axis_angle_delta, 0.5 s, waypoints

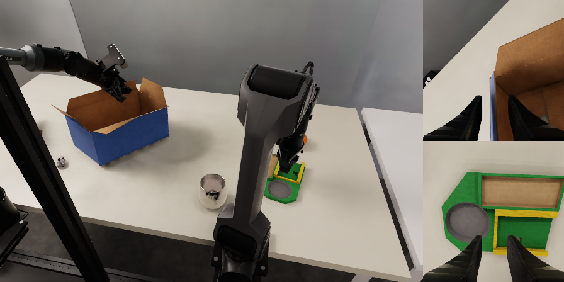R 287 -387 70, -2 0 -100, 98 -21 -2, 28. L 433 133 169, 69 -25 -68, -61 -70 -36, 29. Camera -316 -294 630, 75 15 -64, 20 -98 1

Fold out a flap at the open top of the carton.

right position: 0.0 0.0 0.0; gripper: 2.8
left position: 0.6 0.0 0.1; rotation: -0.32 -0.92 0.21 0.9; gripper: 2.9
